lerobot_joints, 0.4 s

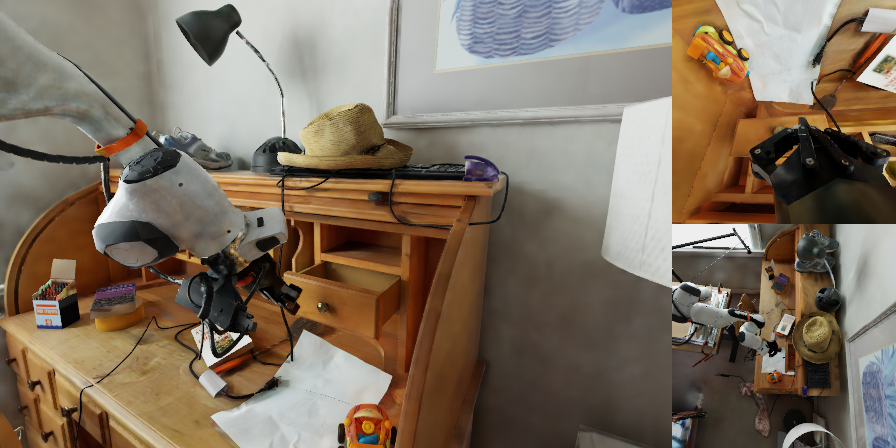R joints -70 28 51 -128 28 184 -59, 630 -253 195, 65 0 -76, 1 100 1, 1. Camera 238 -663 464, 77 61 -20, 62 -79 0
{"j1.pos": -70.5, "j2.pos": 27.9, "j3.pos": 50.8, "j4.pos": -128.3, "j5.pos": 28.3, "j6.pos": 184.5, "j7.pos": -59.2, "grip.pos": 1}

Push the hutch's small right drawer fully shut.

{"j1.pos": -68.5, "j2.pos": 30.1, "j3.pos": 49.6, "j4.pos": -124.9, "j5.pos": 27.5, "j6.pos": 184.5, "j7.pos": -60.2, "grip.pos": 2}
